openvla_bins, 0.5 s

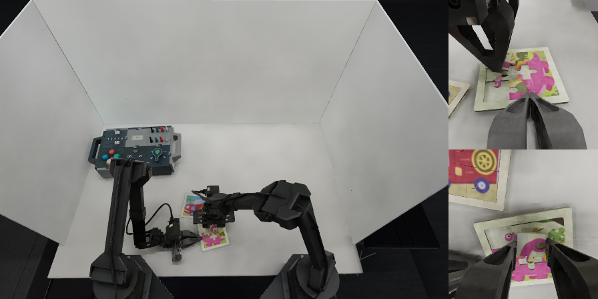R -42 297 993, -6 58 81, 100 -2 9, 27. L -96 342 980, 92 10 39, 15 82 -56, 0. Camera 1018, 2 -56 -83

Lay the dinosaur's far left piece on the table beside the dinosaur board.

176 127 132 129 137 131 76 128 128 128 127 127 127 0
